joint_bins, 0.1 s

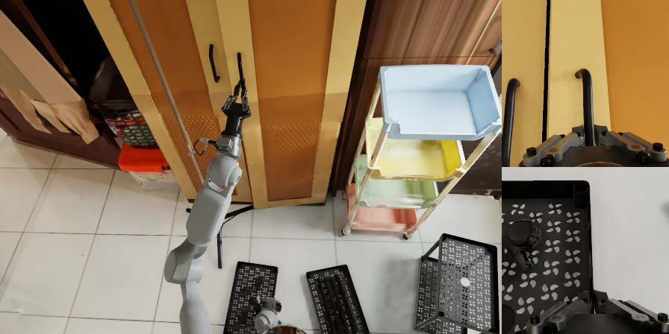R joints -45 91 -33 63 64 -11 60, 407 70 23, 52 -6 -85, -11 -99 0, 4. L joints -27 -69 9 -65 -49 19 -16, 824 147 1071, 90 -15 41, -17 -99 0, 11. Camera -6 -2 1839, 55 11 -83, 7 -99 -9

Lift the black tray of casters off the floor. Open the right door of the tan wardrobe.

138 122 122 136 135 114 125 0 133 129 125 108 125 138 115 0
